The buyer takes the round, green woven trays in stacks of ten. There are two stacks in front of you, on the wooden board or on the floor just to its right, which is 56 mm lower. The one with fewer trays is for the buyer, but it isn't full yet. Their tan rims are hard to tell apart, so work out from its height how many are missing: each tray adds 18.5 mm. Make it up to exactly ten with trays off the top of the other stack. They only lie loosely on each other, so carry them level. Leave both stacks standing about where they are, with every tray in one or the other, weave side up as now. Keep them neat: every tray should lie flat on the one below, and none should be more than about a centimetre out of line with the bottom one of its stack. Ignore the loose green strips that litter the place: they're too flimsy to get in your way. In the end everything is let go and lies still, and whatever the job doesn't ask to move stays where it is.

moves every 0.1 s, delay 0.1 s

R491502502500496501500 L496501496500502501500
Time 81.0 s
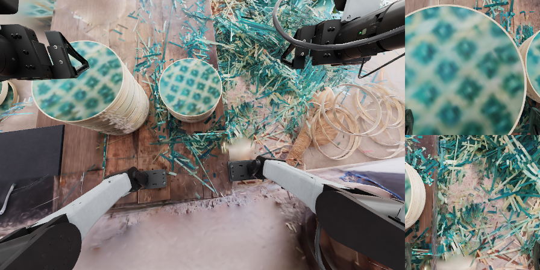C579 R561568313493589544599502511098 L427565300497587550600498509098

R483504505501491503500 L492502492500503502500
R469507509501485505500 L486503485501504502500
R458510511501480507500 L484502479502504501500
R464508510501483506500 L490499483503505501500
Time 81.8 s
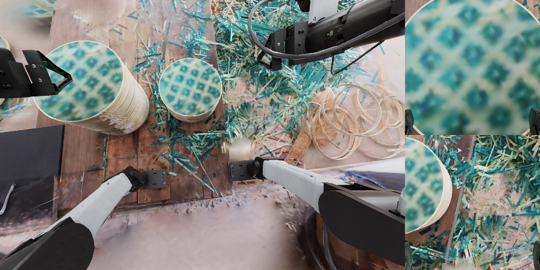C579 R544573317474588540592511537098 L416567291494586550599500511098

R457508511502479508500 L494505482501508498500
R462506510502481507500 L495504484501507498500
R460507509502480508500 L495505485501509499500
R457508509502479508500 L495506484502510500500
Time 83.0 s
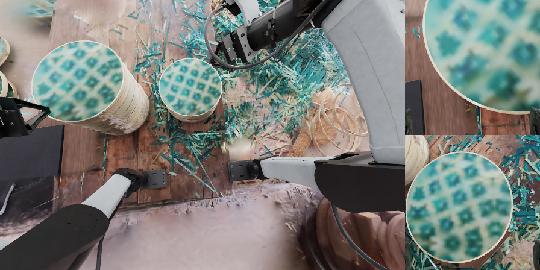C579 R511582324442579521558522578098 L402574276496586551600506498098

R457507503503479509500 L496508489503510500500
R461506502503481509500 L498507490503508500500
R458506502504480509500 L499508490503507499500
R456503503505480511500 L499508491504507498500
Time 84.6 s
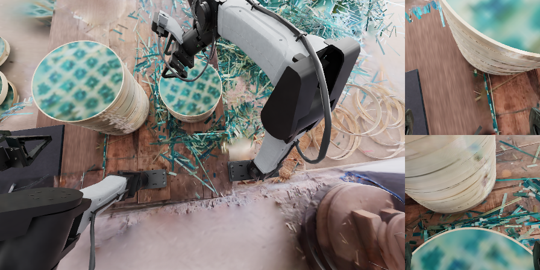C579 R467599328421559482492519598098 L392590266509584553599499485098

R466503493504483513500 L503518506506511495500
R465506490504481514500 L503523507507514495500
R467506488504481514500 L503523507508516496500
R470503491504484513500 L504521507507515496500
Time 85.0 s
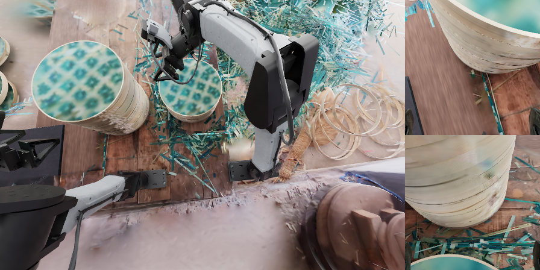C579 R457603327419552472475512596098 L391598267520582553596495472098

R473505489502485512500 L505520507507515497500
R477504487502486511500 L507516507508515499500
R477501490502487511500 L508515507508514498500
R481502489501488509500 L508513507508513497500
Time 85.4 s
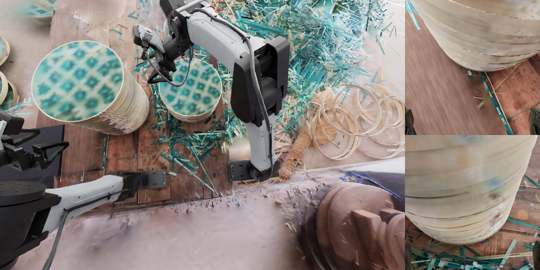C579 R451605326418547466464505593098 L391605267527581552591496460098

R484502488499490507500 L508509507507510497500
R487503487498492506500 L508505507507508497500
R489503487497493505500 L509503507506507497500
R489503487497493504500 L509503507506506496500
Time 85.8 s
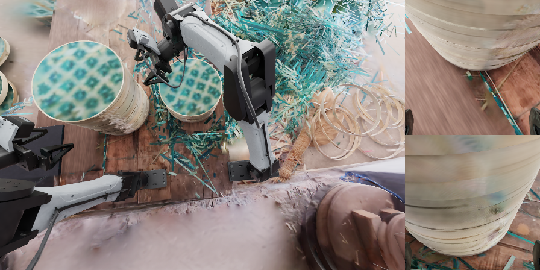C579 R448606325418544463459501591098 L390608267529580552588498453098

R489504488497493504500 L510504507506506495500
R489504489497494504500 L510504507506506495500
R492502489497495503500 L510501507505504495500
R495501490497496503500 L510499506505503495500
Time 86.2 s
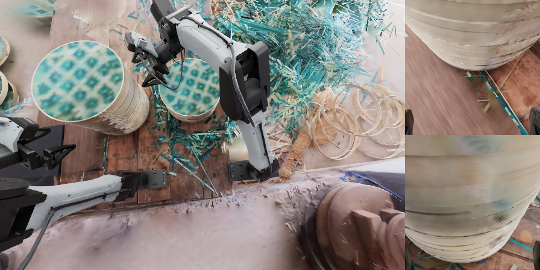C579 R446607324419543461457500590098 L390610267532580551586499449098

R496500492497496503500 L510497506504501495500
R496500492496496503500 L510497506504501494500
R497500492496496502500 L510497505504501494500
R497501492496496502500 L510496505504501494500
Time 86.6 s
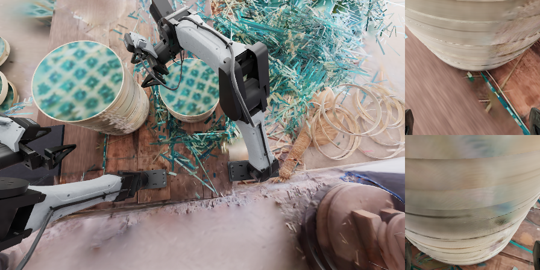C579 R445607324419542460455499589098 L390610268532579552585500448098

R498501493496497501500 L510497504503500494500
R499501494497498501500 L509497503502500495500
R499499496 L507498501501500496500
L504498500
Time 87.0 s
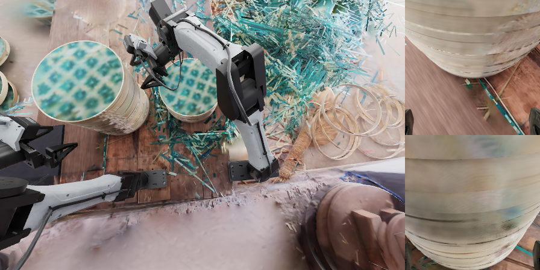C579 R444608322419540457453501588098 L392609269535576554585498448098

L502499499
hold
hold
hold
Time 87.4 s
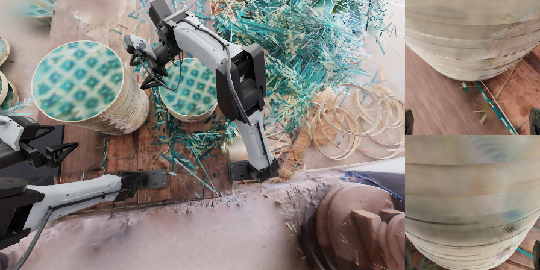C579 R444607322419540456453501588098 L393609269536576554585497448098

hold
R500504497500500497500 L505501513499503500500
R499507494501500495500 L511501527499506500500
R496506494501500496500 L514501533500507500500
R493505496502501496500 L510501532500504500500
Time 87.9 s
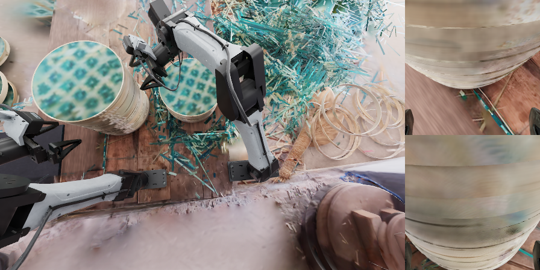C579 R444608321420540455452502588098 L397609275542576550580495440098

R492504497502501497500 L504500523501500500500
R491503497502501497500 L502499518501499500500
R487500486500498499494 L507495515504498496494
R483498476499495501494 L514491515506499492494
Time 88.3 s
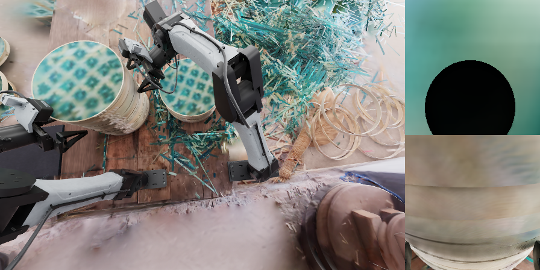C579 R442608319420541455452502588095 L399609280543575550579495439095

R481496469498492501500 L520488516507500490500
R482489468498491503493 L521484514508500489493
R483481468498491505493 L521480514508500489493
R483476468498491506500 L522474513509500489500
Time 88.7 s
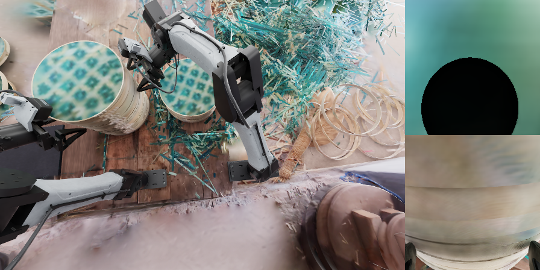C579 R442608319421542456452503588088 L399609281542575551580495441087

R483471468498491507500 L524467512509501489500
R483468468498491507500 L524463512509501490500
R483465468499491507500 L524461512509501490500
R483465469499491507500 L525463512509501491500
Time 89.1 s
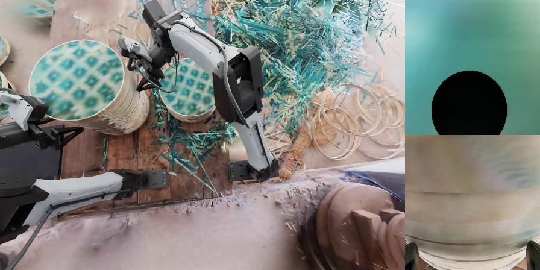C579 R442607319421542455452504588087 L398606281543575550580494441087

R482466469499491507500 L525464512510501491500
R482470469499491507500 L525468512510501492500
R483473469499491507500 L525471512509501491500
R483477468499491507500 L525474512509501491500
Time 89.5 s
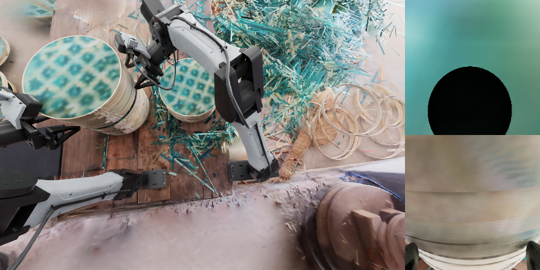C579 R442604319421542455452504588087 L398604281542575551580495441087

R483477468499491507500 L525474512509501491500
R483477469499491507500 L525474512509501491500
R482477468499491507500 L525474512509501491500
R482477469499491507500 L525474512509501491500
R483477468499491507500 L525474512509501491500
R487470468499491508500 L528474514509501490500
R491464468499491509500 L532474516510501489500
R499457468498491511500 L539471521511502488500
R507450467497491512500 L547470525512502488500
R517447470497492513500 L557467530513504487500
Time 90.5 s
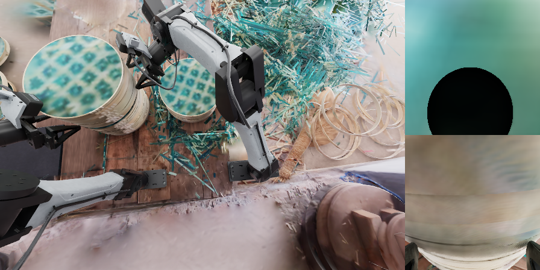C579 R445604320421542456453505588087 L401603282543575550580495440087

R522445471497493514500 L563463532514505487500
R521447470497493515500 L564462531514506486500
R522450470497494516500 L564465529512508486500
R522453470497495516500 L564467528511509487500
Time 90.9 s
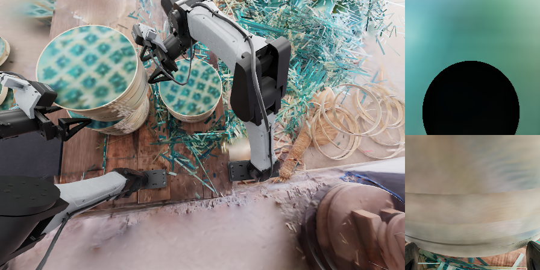C579 R460599323418543462460504591087 L413599288545575548575496434087

R524455471497496516500 L565469527510510487500
R509456470499494517500 L554471522511508488500
R508457470499495517500 L551471521511509489500
R511459470499496516500 L552471522510511491500
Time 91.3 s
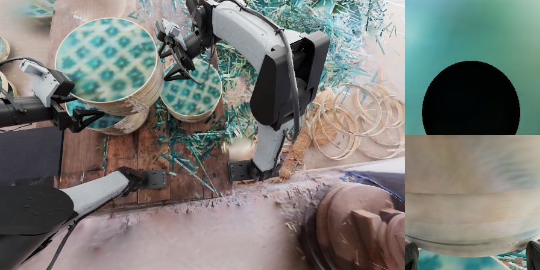C579 R470597324415542467466503594087 L421597292548575545571497430087

R520460471499499516500 L557470525509514492500
R508460472500496516500 L548471521509511492500
R507462471500497515500 L548472520509512492500
R509465472501498515500 L550476522508513492500
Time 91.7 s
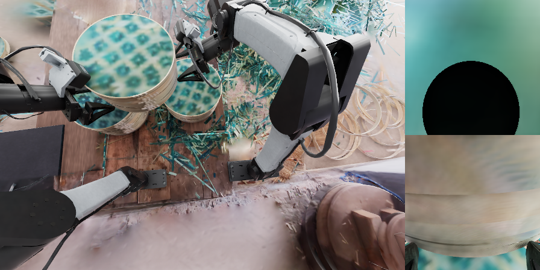C579 R483597323412542476476504597087 L431596297551577538563496423087

R520469472500501514500 L558478525507516491500
R509466474501499514500 L550477522507513490500
R508468475502499514500 L550479522508514490500
R510472475503501513500 L553480522507516491500
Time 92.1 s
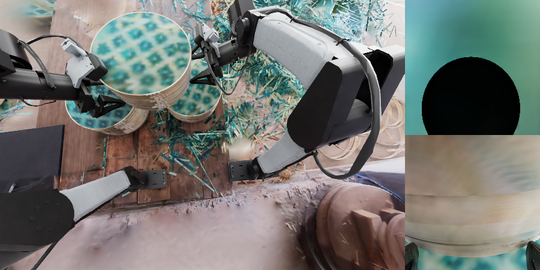C579 R492596322410542485485504599087 L438596301553579532556496417087

R519477475503504512500 L561481525507519491500
R508474478504501512500 L553479522508516489500
R507476479505501511500 L554481521508516489500
R510481479505503510500 L558484521507517489500
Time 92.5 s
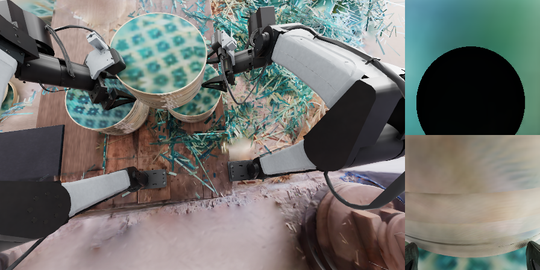C579 R504598319409541498499504600087 L448597306554582522544495410087

R517486478505505510500 L565485522507520489500
R518491479506506509500 L568491521507521487500
R515495481506506509500 L567496519506521486500
R511498483506504509500 L565498516506520485500
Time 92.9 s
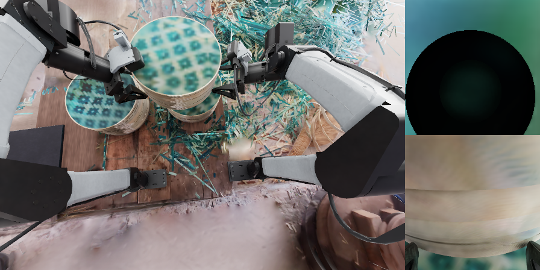C579 R516602315410541512515505599087 L458602311554584511529493405087

R503501487506501508500 L558499511506517484500
R495500492507498508500 L551497507506514484500
R491500493506496508500 L547495504506512483500
R490499493506495508500 L547495501505511483500
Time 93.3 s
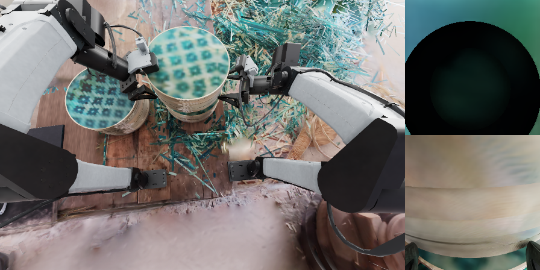C579 R519608314410541518522506597087 L461608313554584507523493403087

R489493494506494508500 L545491500505510482500
R487493494505494508500 L544490499505509482500
R486493494505493508500 L543490499504509482500
R486496493504493508500 L543491498504509482500
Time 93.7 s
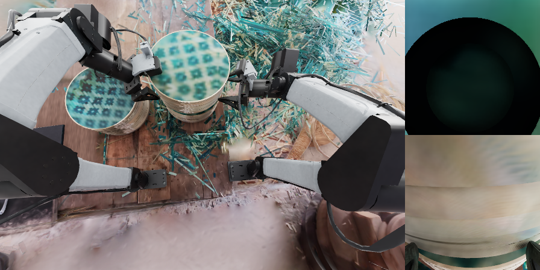C579 R520611314410540519522504597087 L462611314553584507522494403087

R487496494504493508500 L543491498504509482500
R487496493504493508500 L543491497504509482500
R487496493504493508500 L543490497504509482500
R487494493504493508500 L543488497504509482500
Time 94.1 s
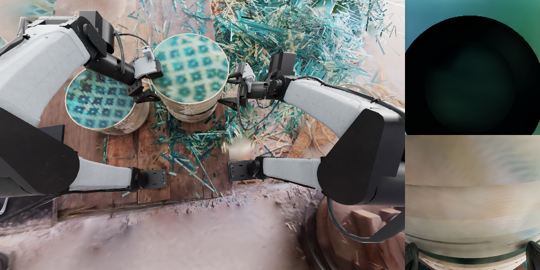C579 R520613314410540519522504597087 L462614314553584507523494403087

R487491493504493508500 L543485498503509482500
R487488493504493508500 L544483498503509482500
R487487493504493508500 L543481497503509482500
R486486493504493508500 L543480497504509482500
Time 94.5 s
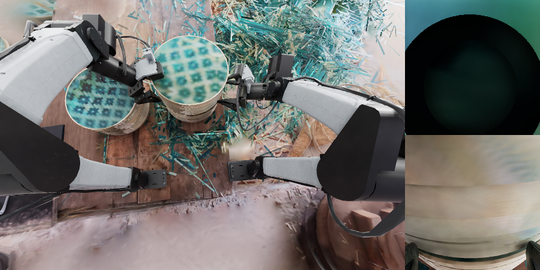C579 R520614314410540519522504597087 L462615314554584507522494403087

R486487492504493508500 L543480497504509482500
R487486492504493508500 L543480497504509482500
R486487492503493508500 L543480496503509482500
R486487492503493508500 L543480496503509482500
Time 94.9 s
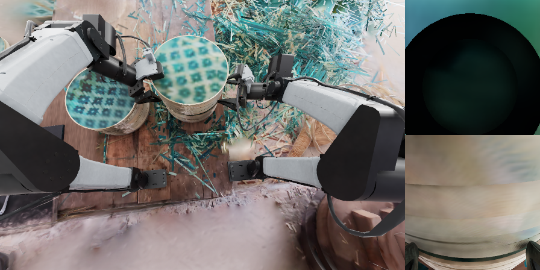C579 R520614314410540519522504597087 L462615314553584507522494403087

R485486491504492511500 L542478499507509483500
R484486489505491513500 L542475501510508484500
R484488489505491513500 L542479501509508484500
R483489489504491513500 L541482500507508484500
R486492490503492511500 L536487501506507486500
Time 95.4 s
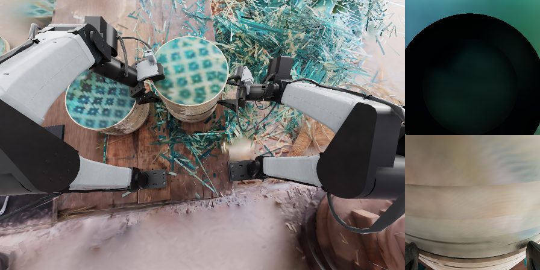C579 R520617315410540520523502597087 L462617314553584509522496403087

R488497491501494509500 L531494501504506488500
R492497494501496506500 L521496503504504492500
R496497498502498504500 L511497506504502496500
R501499499501499502512 L502498507504500500512
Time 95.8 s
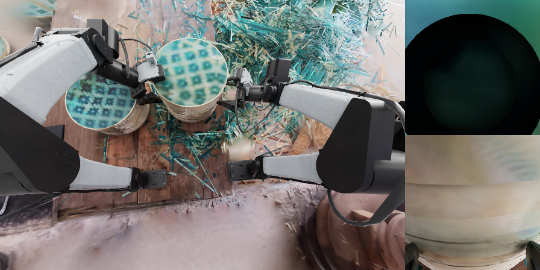C579 R520618315410539520523501597087 L462618314553585509522497403087

R505500501501501500512 L493501508504499503512
R510497501501501500507 L489496509505499503507
R516495502502501499500 L485492510506499503500
R523484499 L484480505504499502500
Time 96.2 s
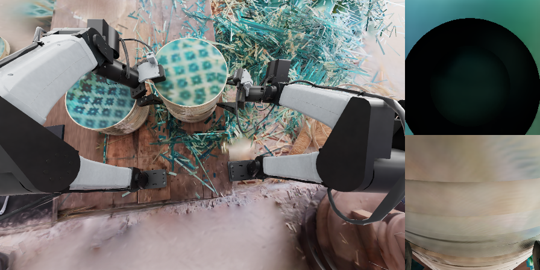C579 R522617314410538520522501597098 L461618314553585509522496402097

R528475496 L484468502503499501500
R522468491500499500500 L487457500502500501500
R515464487498498500500 L491452497501501500500
R506472486497498501500 L494463496
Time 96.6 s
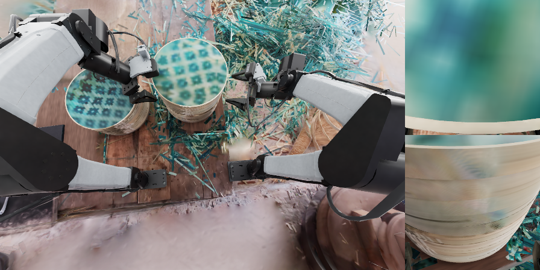C579 R529609315410539521523499597098 L458608314553585508521495402097

R502481488498498501500 L496477496
R502490490 L497488497
R502493494 L497490501503499500500
R503493498 L496490504505499500500
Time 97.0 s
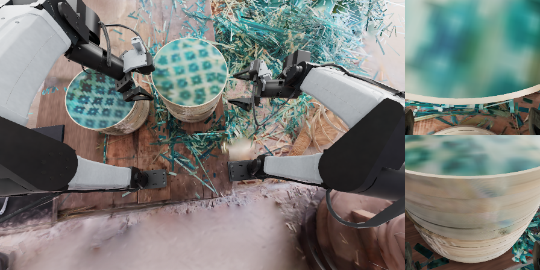C579 R528607313410539518521502598098 L458606312553585504520492402097

R503493500 L496490506505499501500
R503493500 L497490506506499501500
R502494500 L498491506505499501500
R501496500 L499495504504499501500
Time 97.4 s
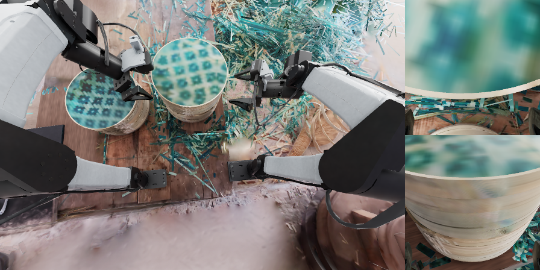C579 R529606313410539519521501598098 L458604312553584507521494402097

L499498505
L499501504
L499502502
L499502501
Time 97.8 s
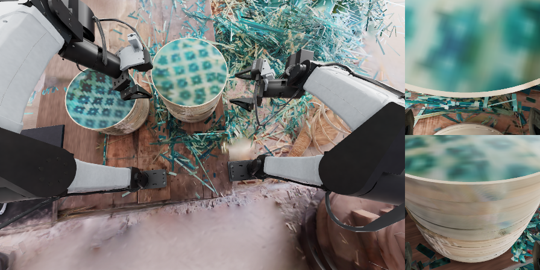C579 R529606313410538519521501598098 L457603313553584509521497402097

hold
hold
hold
L500502499
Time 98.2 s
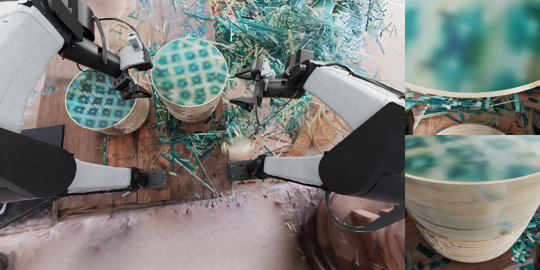C579 R529606313410538519521501598098 L457603314553584510521498402097

L500502499
L500502499
L500502499
L500502499
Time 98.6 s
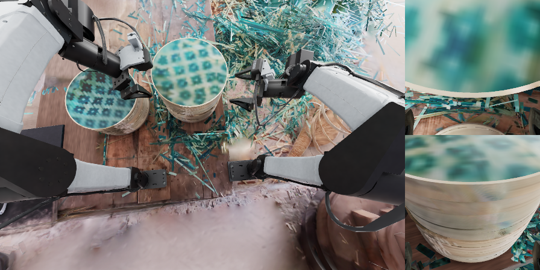C579 R529606313410538519521501598098 L457603314553584510522497402097

hold
hold
L500502499
hold
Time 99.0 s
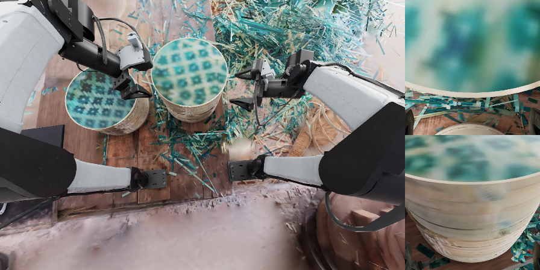C579 R529606313410538519521501598098 L457603314553584510522497402097

hold
hold
hold
hold
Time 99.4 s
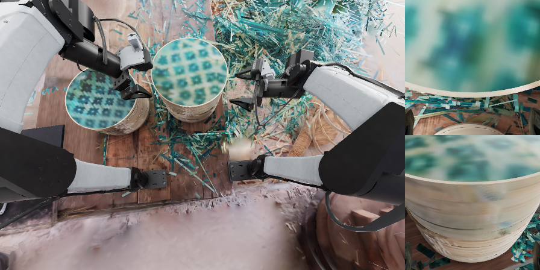C579 R529606313410538519521501598098 L457603313553585509522497402097

hold
hold
hold
hold
